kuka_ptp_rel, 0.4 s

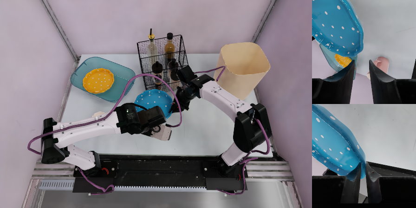R joints 31 92 73 -51 -17 53, 249 -62 144, 15 44 -89, -30 -83 -46, 6. L joints -71 82 75 -67 -21 40, 164 72 190, 43 -15 -89, -84 30 -45, 26. Camera -198 -23 943, 52 4 -86, 1 -100 -4

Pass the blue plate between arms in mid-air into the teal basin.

R: PTP_REL {A1 0.13, A2 -0.03, A3 0.11, A4 -0.12, A5 0.04, A6 0.14}
R: GRIP(0.0)
L: PTP_REL {A1 -0.29, A2 0.00, A3 -0.29, A4 0.36, A5 -0.08, A6 0.01}
L: GRIP(26.5)
